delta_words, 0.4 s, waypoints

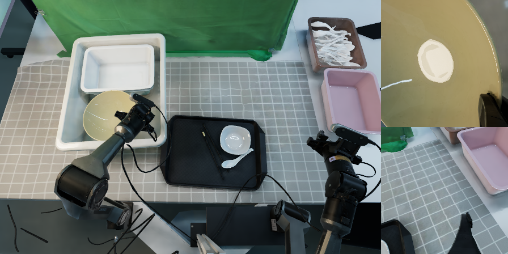R 435 668 236, 33 59 73, 91 0 -41, 53. L -216 822 345, -34 91 26, 87 41 -29, 4. Camera 943, 1 93 38, 100 -1 0

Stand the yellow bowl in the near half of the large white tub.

R right 0 open 1 L right 5 down 32 near 1 tipnear 1 close 4
